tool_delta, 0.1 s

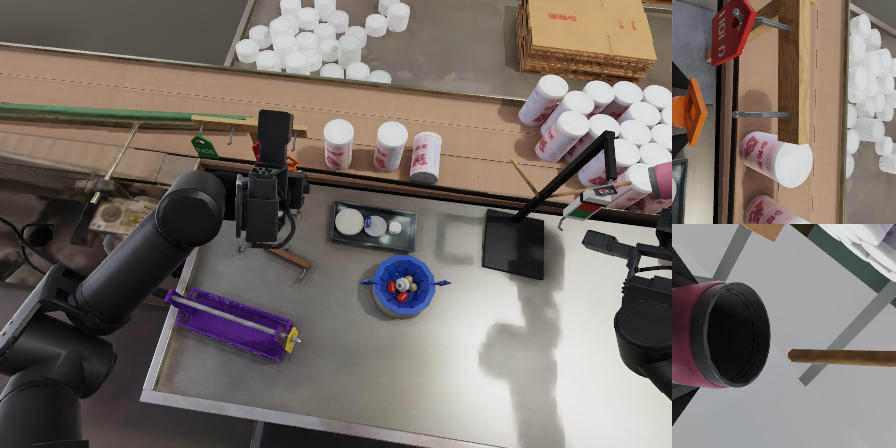R 595 510 334, 34 -36 87, -70 -71 -1, 63. L -84 606 387, 10 73 68, 99 -1 -14, 18. Camera 785, 0 90 43, 100 0 0

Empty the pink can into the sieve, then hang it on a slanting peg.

R500500500500500500459 L510501507501501500482
